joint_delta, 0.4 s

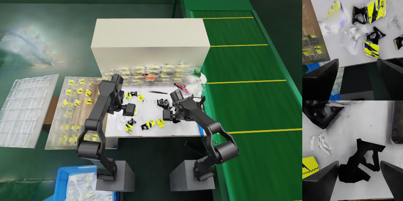R joints 20 93 58 -45 5 21, 296 -138 46, 20 -3 -98, -3 -100 2, 58. L joints -7 95 81 -78 0 3, 285 194 133, -2 1 -100, -18 -98 0, 56. Camera -87 34 933, 49 -2 -87, -1 -100 1

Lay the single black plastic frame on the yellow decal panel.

R583528533510448265496 L500500500500500500501
